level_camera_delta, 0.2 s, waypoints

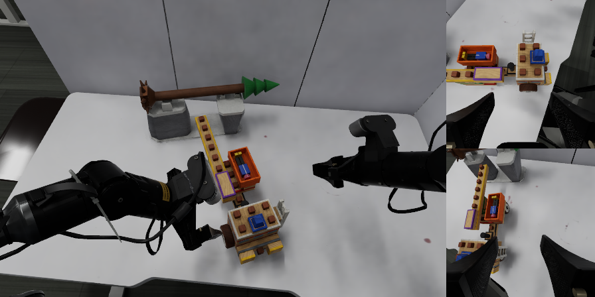R 214 474 288, -44 75 49, 89 31 34, 60. L -29 502 204, 55 82 18, 31 0 -95, 82. Camera 697, 0 82 57, 100 0 0

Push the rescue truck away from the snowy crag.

R500500500500500500501 L466502503498502496501
